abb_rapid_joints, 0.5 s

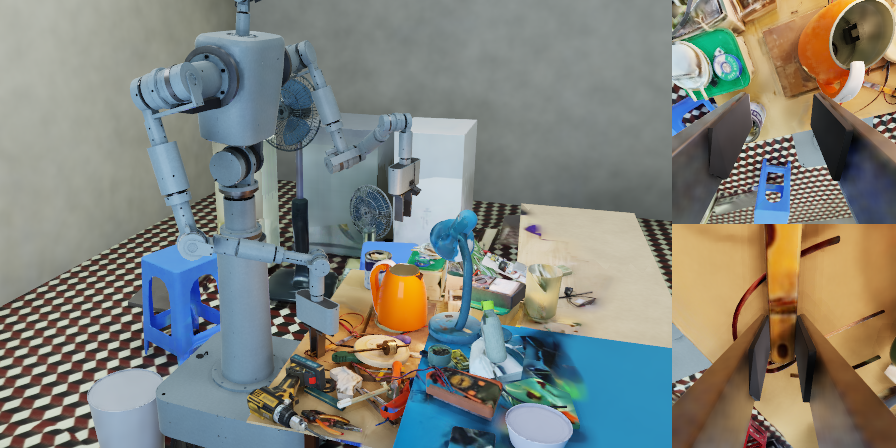R joints 113 -87 -125 -63 13 75 -34, 297 -160 17, 0 0 -100, 90 -44 0, 19. L joints -117 -89 135 -105 -17 119 -38, 449 218 342, 0 1 -100, -21 -98 -1, 48. Camera 913 -1675 1017, -32 88 -34, 94 34 0
T_ROB_R: MoveAbsJ [112.7,-86.5,-125.2,-62.7,12.9,75.3,-33.9], vmax, fine, tool0;
T_ROB_R: g_MoveTo 19.1;
T_ROB_L: MoveAbsJ [-117.0,-89.3,134.6,-104.6,-16.8,118.8,-38.5], vmax, fine, tool0;
T_ROB_L: g_MoveTo 48.4;

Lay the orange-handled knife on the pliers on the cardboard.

T_ROB_R: MoveAbsJ [108.6,-83.7,-123.2,-67.6,12.7,75.4,-30.1], vmax, fine, tool0;
T_ROB_R: g_MoveTo 0.0;
T_ROB_L: MoveAbsJ [-116.8,-89.6,135.2,-104.7,-16.5,118.6,-38.6], vmax, fine, tool0;
T_ROB_L: g_MoveTo 47.9;
